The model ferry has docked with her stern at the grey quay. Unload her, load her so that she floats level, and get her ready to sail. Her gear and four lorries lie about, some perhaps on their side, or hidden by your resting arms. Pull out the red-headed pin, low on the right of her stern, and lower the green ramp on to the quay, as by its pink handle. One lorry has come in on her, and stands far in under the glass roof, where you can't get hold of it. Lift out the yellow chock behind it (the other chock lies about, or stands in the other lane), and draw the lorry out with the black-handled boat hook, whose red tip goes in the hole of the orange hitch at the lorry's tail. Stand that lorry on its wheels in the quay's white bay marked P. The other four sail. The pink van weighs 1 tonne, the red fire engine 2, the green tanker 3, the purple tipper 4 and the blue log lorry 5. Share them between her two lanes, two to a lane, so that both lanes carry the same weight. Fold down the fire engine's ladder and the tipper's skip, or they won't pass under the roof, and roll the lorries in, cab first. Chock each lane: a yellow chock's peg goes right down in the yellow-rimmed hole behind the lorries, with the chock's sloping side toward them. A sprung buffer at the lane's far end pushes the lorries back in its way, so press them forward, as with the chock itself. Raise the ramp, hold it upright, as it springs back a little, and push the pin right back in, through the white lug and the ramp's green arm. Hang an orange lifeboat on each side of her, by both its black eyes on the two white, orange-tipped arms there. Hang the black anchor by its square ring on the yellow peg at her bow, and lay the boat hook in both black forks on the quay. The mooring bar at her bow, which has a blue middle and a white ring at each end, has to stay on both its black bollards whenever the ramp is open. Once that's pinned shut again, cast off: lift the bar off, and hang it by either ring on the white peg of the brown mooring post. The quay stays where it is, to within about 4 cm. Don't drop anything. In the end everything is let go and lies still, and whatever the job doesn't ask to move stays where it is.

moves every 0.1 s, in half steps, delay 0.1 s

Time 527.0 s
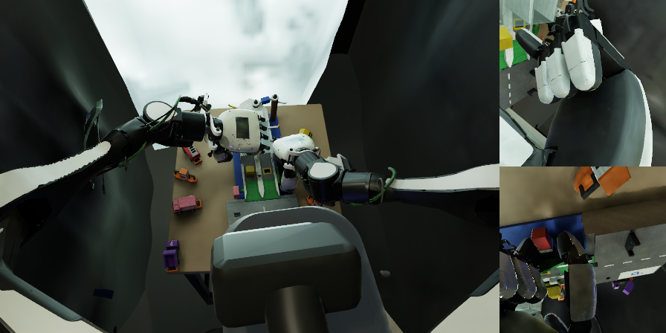C559 R526681346442580485513491401029 L498661352511594467599493514033

R522480509 L506500501
R527458512500504497500
R528458514503496498505
R528470517508484497505
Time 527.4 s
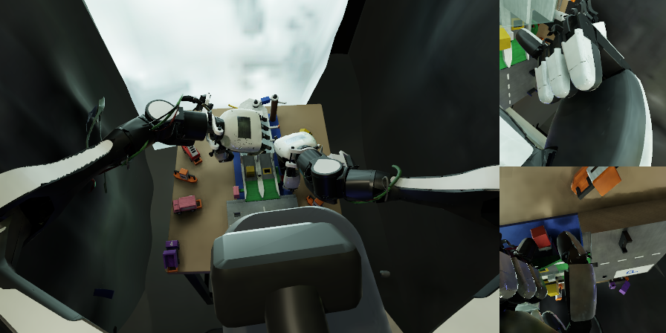C559 R528677345444581483517490402029 L498661352511594467599493513033

R531484514506474495500
R532490513508470494500
R534492515508468494500
R539496515510468493500
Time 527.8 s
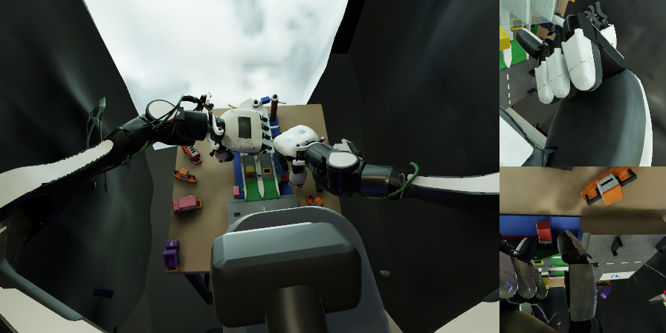C559 R529674346451583475537494407030 L498661352511594467599493513033

R539498515510470493500
R539500515510470493500
R538500514510468493500
R539498515511468492500
